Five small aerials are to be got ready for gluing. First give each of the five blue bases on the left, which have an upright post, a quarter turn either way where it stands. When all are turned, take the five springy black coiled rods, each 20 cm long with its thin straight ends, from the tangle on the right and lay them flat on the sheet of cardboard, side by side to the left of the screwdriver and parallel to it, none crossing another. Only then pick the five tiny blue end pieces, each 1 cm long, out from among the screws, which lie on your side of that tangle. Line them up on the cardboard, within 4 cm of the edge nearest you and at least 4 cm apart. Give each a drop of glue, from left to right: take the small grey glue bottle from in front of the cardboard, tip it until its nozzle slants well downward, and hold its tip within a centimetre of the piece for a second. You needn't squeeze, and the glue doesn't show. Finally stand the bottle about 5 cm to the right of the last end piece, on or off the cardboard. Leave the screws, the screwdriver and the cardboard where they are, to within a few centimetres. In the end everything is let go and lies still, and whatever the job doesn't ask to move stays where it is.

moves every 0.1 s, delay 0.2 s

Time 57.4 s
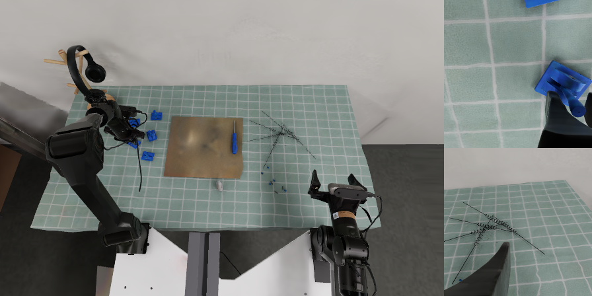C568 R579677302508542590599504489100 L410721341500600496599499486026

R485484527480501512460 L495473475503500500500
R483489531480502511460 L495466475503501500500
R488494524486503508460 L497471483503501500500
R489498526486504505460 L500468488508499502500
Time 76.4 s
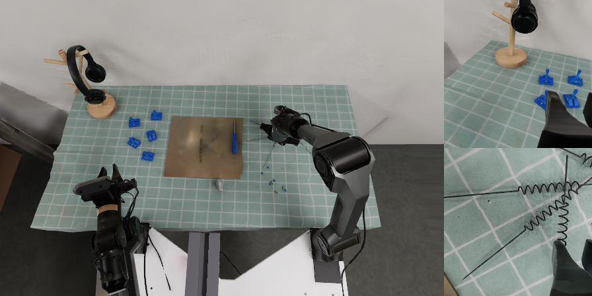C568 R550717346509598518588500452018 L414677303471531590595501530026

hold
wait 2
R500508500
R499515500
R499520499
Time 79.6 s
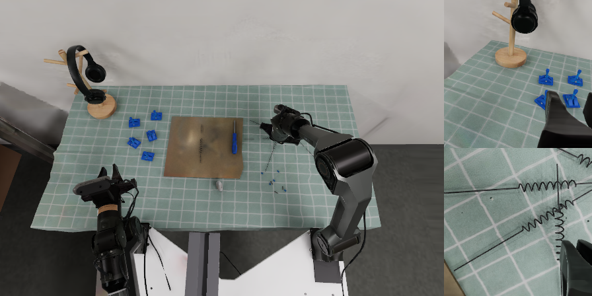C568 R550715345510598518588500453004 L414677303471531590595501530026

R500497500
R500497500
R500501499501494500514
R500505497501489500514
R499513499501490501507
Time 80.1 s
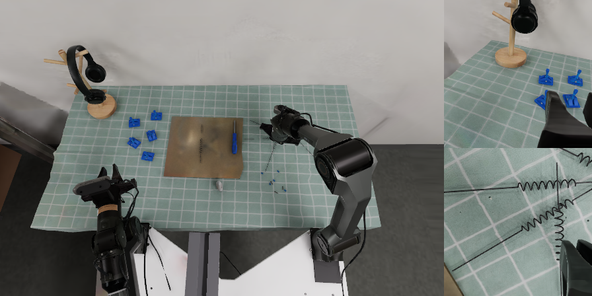C568 R550716344510598518589499455014 L414677303471531590595501530026

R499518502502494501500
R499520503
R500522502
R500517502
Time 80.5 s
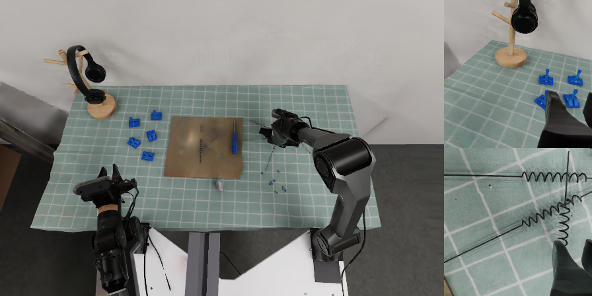C568 R550721344508598519592500462017 L414677303471531590595501530026

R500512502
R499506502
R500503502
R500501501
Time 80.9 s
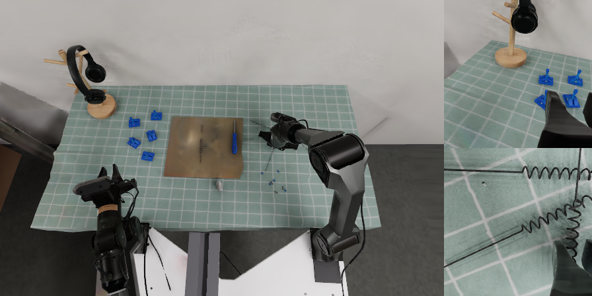C568 R550725344508598519592500462017 L414677303471531590595501530026

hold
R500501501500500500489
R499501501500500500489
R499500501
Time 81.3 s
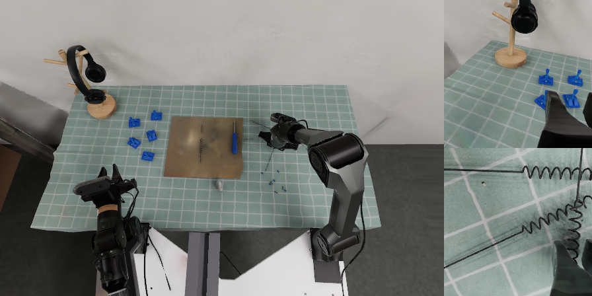C568 R550725344508598519592500462011 L414677303471531590595501530026

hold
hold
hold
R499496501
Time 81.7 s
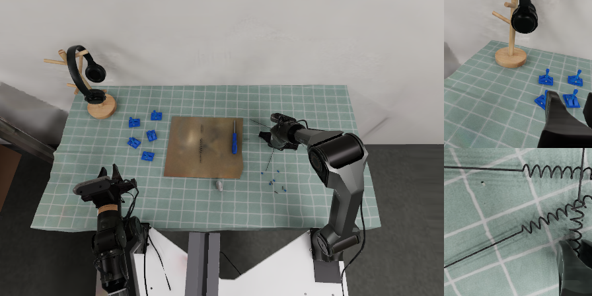C568 R550726344508598519592500462009 L414677303471531590595501530026

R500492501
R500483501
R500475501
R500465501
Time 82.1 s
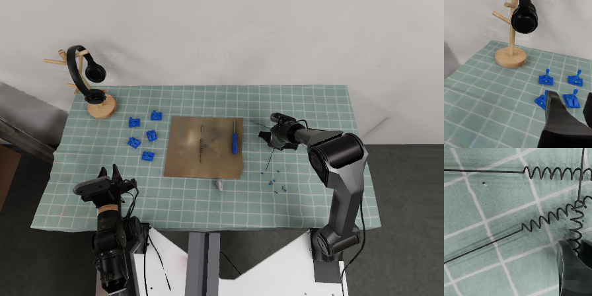C568 R550725344508598520592500462009 L414677303471531590595501530026

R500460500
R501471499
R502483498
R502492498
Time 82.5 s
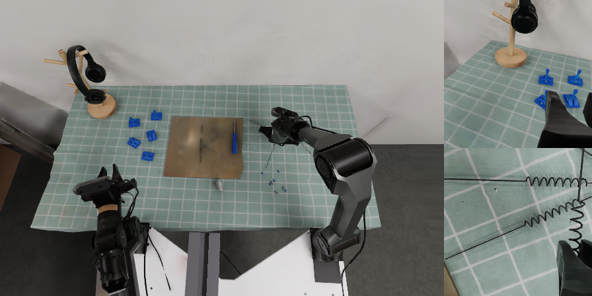C568 R549715345507598520592501462010 L414677303471531590595501530026

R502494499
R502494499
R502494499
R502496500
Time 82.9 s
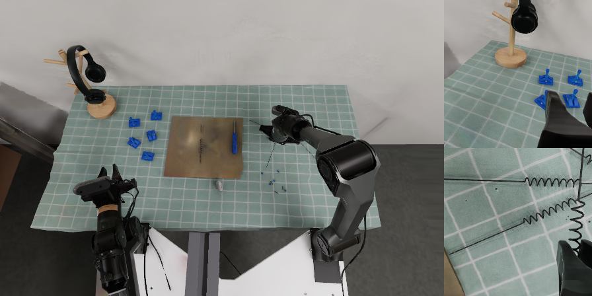C568 R549714345508598520592500462010 L414677303471531590595501530026

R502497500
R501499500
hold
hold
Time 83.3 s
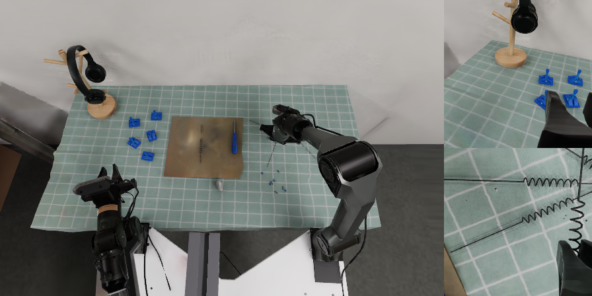C568 R549713345507598520592501462010 L414677303471531590595501530026

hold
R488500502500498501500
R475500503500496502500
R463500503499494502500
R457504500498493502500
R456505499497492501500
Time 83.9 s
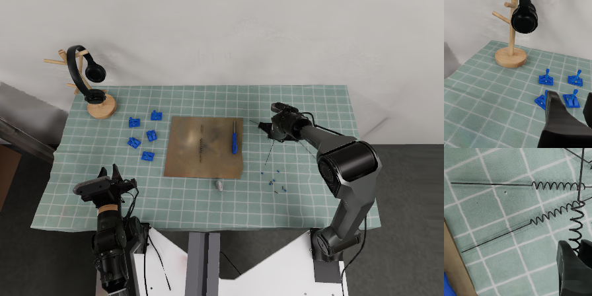C568 R544711347505598522593503464010 L414677303471531590595501530026

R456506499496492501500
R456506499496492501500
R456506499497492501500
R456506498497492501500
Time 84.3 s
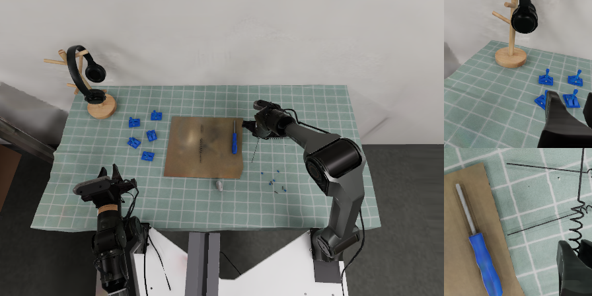C568 R529711349501598520596505472010 L414677303471531590595501530026

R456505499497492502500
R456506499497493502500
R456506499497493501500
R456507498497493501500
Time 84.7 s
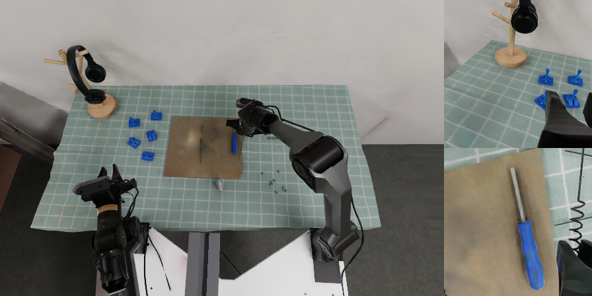C568 R515711351496598518598508479010 L414677303471531590595501530026

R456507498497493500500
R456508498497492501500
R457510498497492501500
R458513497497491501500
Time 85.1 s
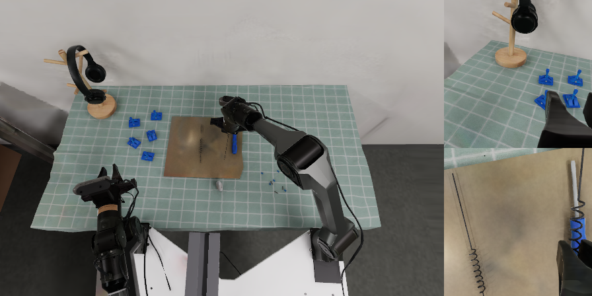C568 R500712353493598516599510486010 L414677303471531590595501530026

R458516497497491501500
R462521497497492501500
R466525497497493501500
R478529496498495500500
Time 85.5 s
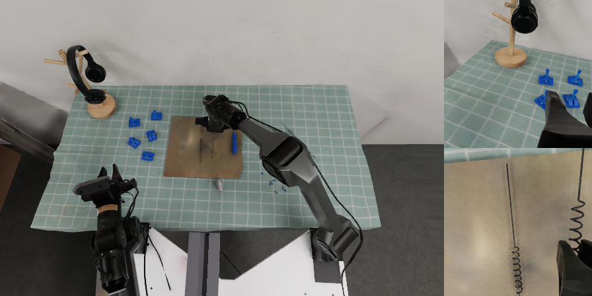C568 R486715354489598514599512495010 L414677303471531590595501530026

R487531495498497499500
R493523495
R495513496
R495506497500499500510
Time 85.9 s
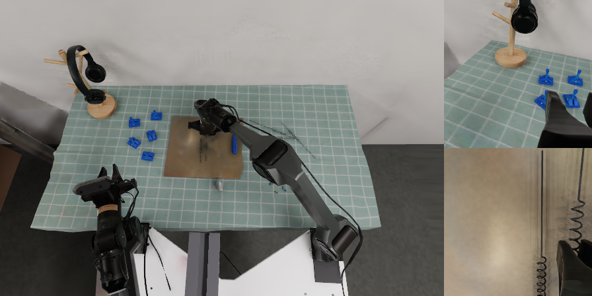C568 R482723354489599511599511498010 L414677303471531590595501530026

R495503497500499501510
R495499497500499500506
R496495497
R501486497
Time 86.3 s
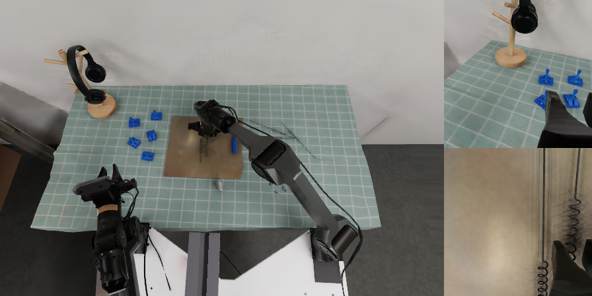C568 R481724354489599511599512498018 L414677303471531590595501530026

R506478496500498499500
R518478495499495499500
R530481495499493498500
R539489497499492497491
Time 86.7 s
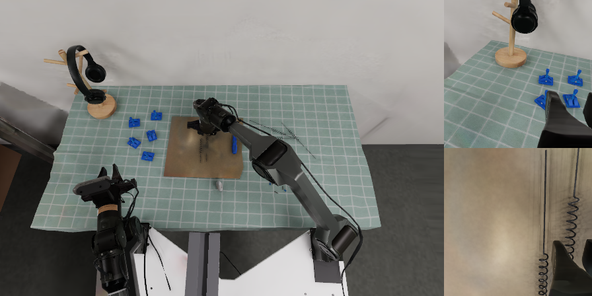C568 R484717352489599510599511502018 L414677303471531590595501530026

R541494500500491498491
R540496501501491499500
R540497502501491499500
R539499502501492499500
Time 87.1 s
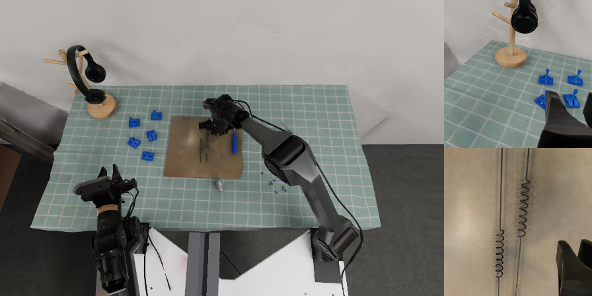C568 R496715351492599507599508510010 L414677303471531590595501530026

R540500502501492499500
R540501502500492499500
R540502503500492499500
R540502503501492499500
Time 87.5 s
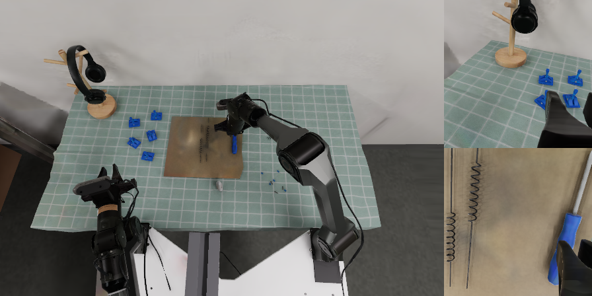C568 R510714350493600505598506519010 L414677303471531590595501530026

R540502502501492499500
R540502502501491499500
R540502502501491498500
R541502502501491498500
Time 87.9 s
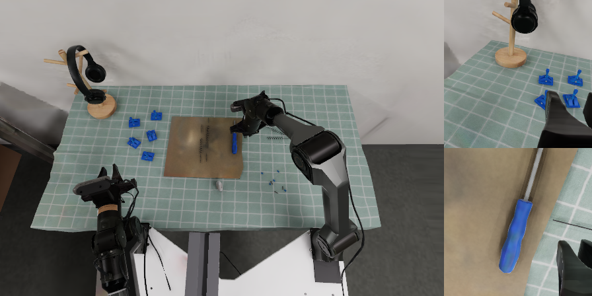C568 R523715349494600503596505528010 L414677303471531590595501530026

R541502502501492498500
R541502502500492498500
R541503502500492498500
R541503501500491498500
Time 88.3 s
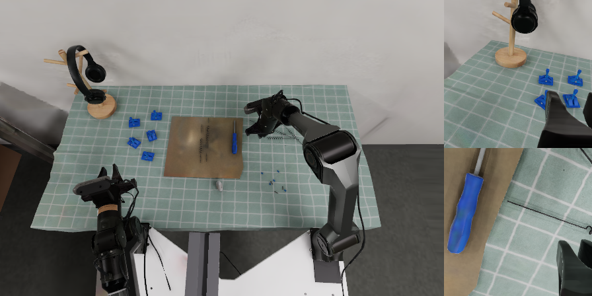C568 R537715349496600501593503537010 L414677303471531590595501530026

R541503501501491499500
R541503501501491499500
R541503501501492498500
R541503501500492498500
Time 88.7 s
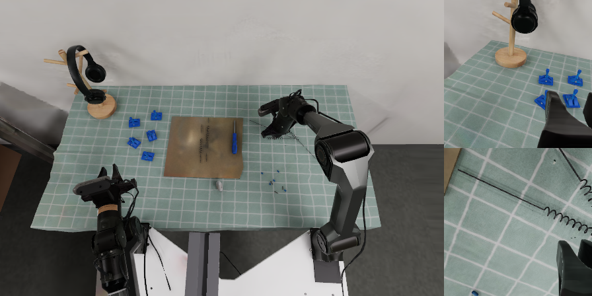C568 R550716349497600500589502546010 L414677303471531590595501530026

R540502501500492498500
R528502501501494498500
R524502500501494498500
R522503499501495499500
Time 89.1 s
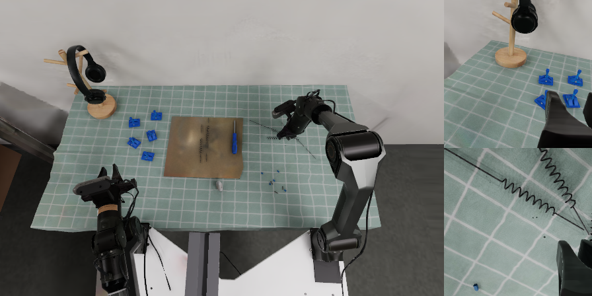C568 R563716348499600499585502552010 L414677303471531590595501530026

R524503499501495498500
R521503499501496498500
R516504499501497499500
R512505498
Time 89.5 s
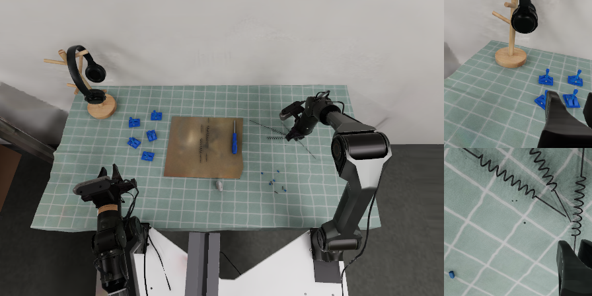C568 R569717348499600498582501557010 L414677303471531590595501530026

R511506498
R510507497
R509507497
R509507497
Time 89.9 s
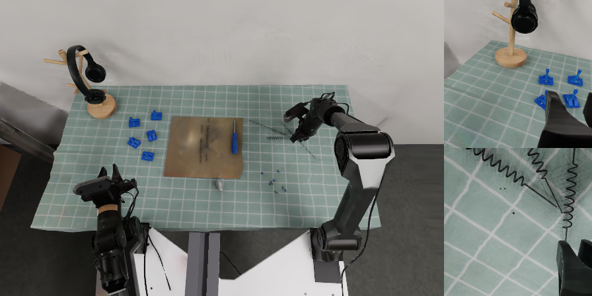C568 R572718347500600499581501558010 L414677303471531590595501530026

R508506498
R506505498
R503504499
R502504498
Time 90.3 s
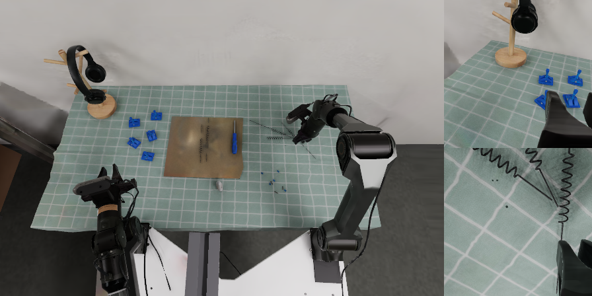C568 R574719346500600499581500559010 L414677303471531590595501530026

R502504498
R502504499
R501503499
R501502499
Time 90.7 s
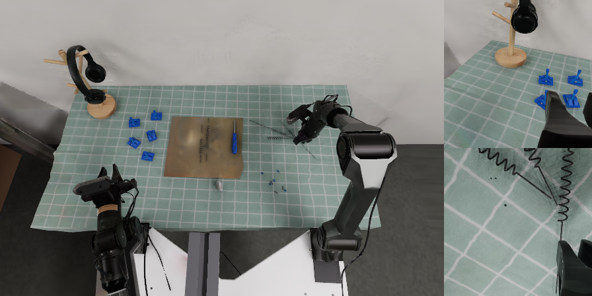C568 R575719346500600500581500559010 L414677303471531590595501530026

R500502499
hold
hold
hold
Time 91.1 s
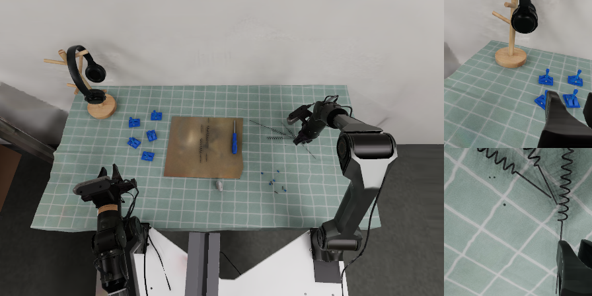C568 R575720346500600500581500558010 L414677303471531590595501530026

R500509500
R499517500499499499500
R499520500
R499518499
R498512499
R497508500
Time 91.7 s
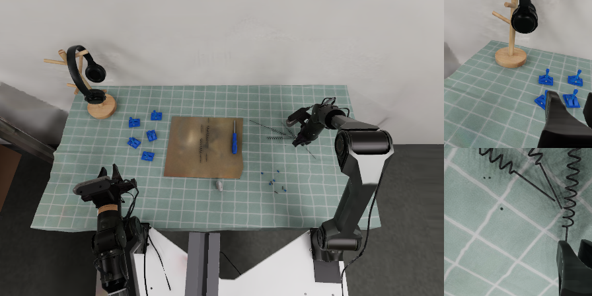C568 R575725346500600499581500558010 L414677303471531590595501530026

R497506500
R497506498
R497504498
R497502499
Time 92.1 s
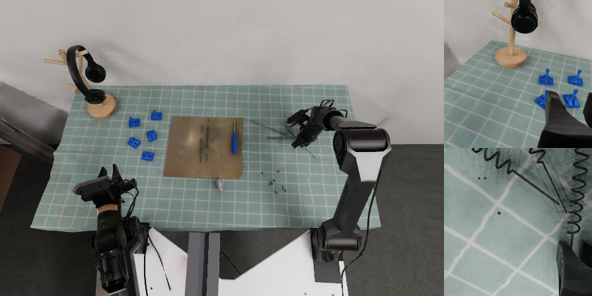C568 R575727346501600499581500558010 L414677303471531590595501530026

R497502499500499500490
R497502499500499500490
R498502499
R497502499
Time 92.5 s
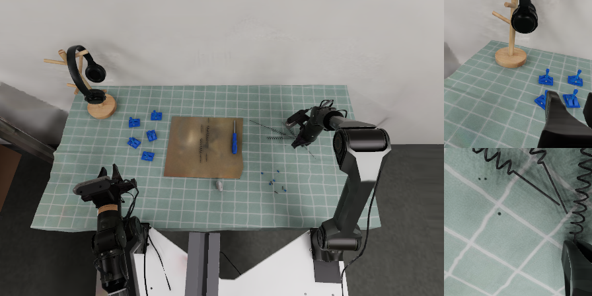C568 R575727346501600499581500558001 L414677303471531590595501530026

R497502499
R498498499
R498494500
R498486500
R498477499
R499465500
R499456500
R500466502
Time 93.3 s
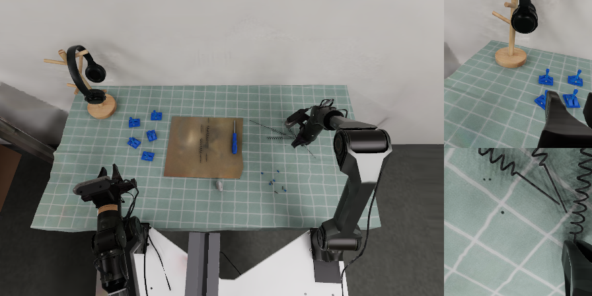C568 R574724346500600499581500559001 L414677303471531590595501530026

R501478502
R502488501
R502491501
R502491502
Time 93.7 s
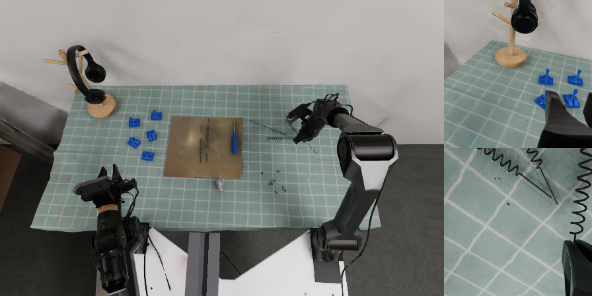C568 R574717346500600499581501559001 L414677303471531590595501530026

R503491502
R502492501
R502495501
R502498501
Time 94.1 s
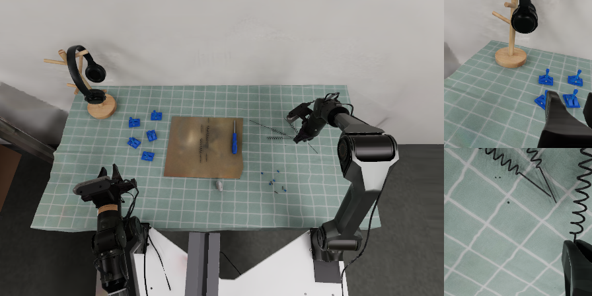C568 R574716346500600499580500560001 L414677303471531590595501530026

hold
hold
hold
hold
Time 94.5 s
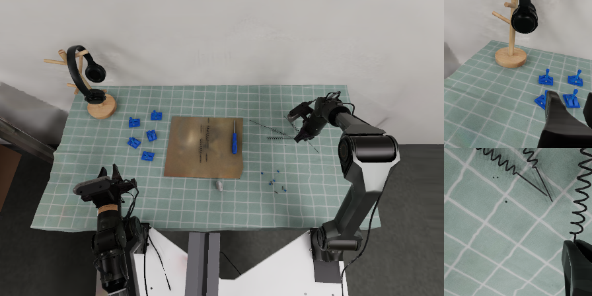C568 R574715346500600499581500559001 L414677303471531590595501530026

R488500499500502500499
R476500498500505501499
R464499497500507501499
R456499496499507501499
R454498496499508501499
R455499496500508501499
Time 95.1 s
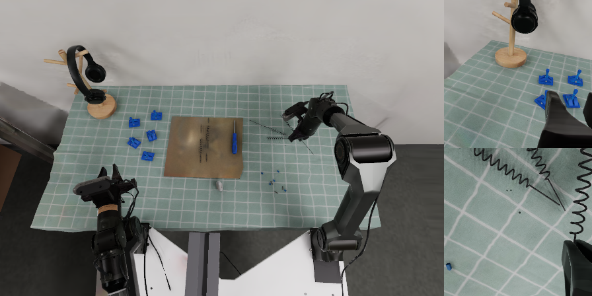C568 R566715346500600499585501553001 L414677303471531590595501530026

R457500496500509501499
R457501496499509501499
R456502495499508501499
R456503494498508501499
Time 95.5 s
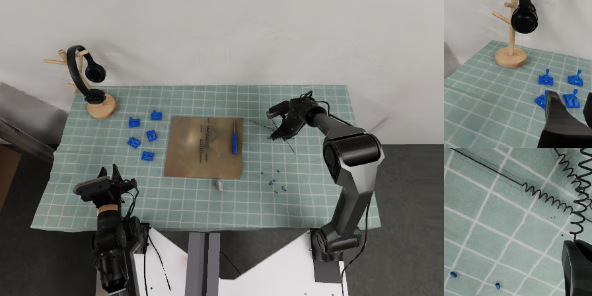C568 R550713346499600500590501543001 L414677303471531590595501530026

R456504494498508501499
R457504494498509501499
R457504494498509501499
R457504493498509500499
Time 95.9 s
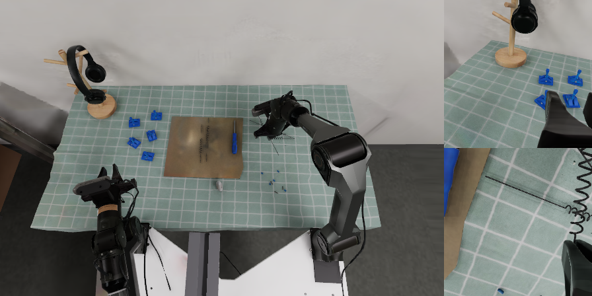C568 R535713346497600500594503534001 L414677303471531590595501530026

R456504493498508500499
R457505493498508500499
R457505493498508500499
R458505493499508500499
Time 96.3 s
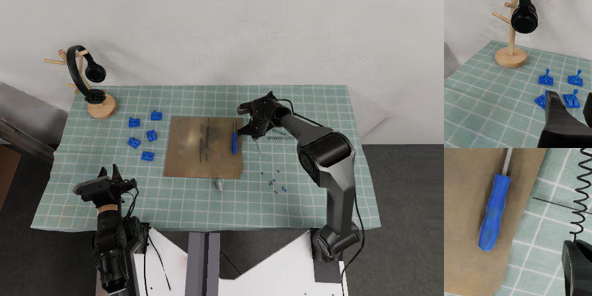C568 R523713346497600500597503526001 L414677303471531590595501530026

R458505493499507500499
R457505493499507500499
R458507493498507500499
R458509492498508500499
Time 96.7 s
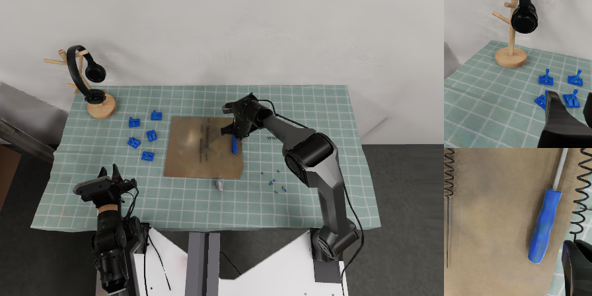C568 R509713345496600500599504517001 L414677303471531590595501530026

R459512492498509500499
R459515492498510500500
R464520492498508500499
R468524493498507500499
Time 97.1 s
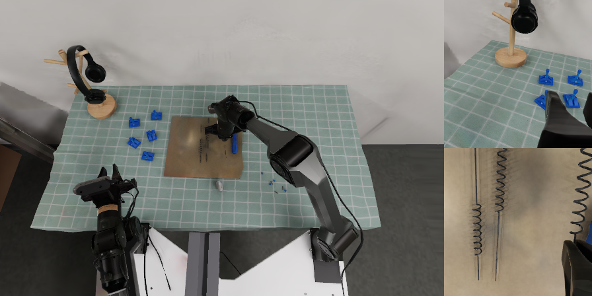C568 R495715345494600500600506506001 L414677303471531590595501530026

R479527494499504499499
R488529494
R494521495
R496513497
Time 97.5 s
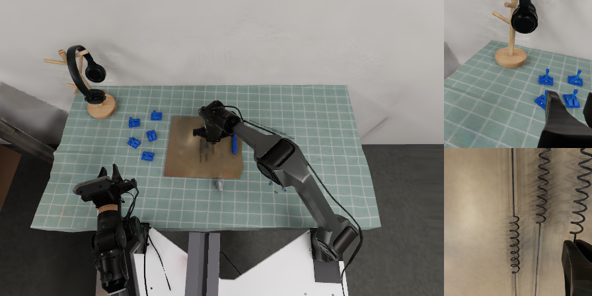C568 R488723344495600499600505499001 L414677303471531590595501530026

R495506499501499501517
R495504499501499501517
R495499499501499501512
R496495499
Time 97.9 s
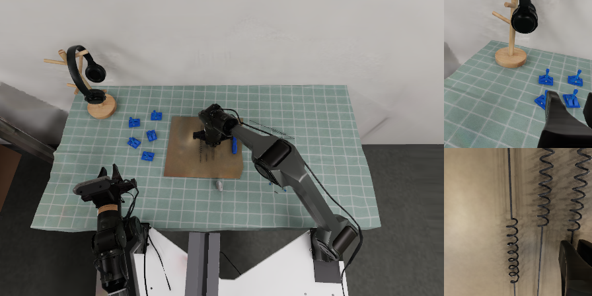C568 R488725343496600498600504499016 L414677303471531590595501530026

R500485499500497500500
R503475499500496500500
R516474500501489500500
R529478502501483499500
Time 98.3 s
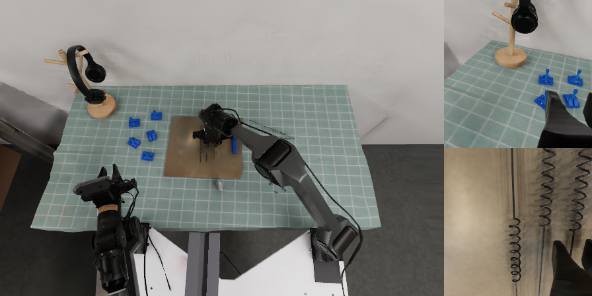C568 R488722343496600499600504500018 L414677303471531590595501530026

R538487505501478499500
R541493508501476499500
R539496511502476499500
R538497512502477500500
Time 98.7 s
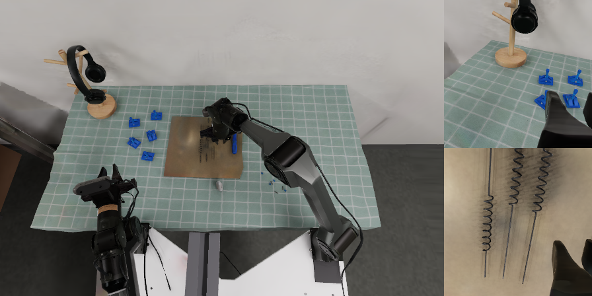C568 R499716344498600497598503520018 L414677303471531590595501530026

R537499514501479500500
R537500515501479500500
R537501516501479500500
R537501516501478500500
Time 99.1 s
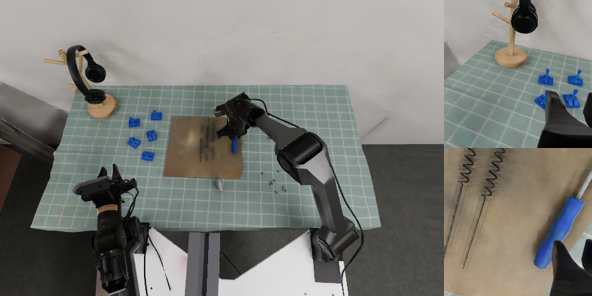C568 R512715347499600497590502543018 L414677303471531590595501530026

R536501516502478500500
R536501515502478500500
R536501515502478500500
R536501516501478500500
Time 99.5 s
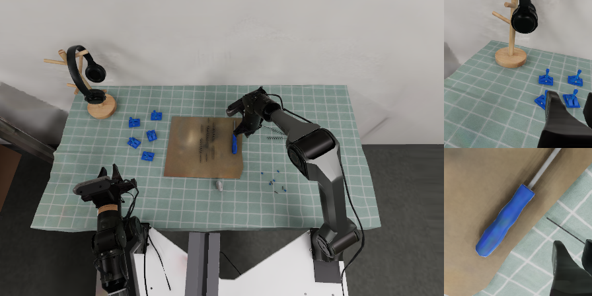C568 R525716352501600498578501563018 L414677303471531590595501530026

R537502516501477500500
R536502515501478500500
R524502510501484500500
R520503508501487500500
